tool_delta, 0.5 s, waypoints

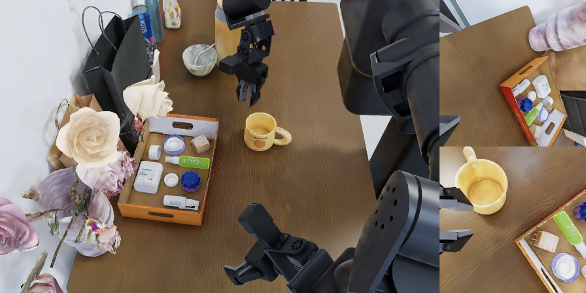R 74 837 832, -10 96 -25, -74 10 66, 29. L 35 799 338, -55 71 44, 62 0 78, 106. Camera 950, -1 79 61, 100 1 0

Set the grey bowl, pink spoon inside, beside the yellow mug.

R452696447513471540506 L500500500500500500499
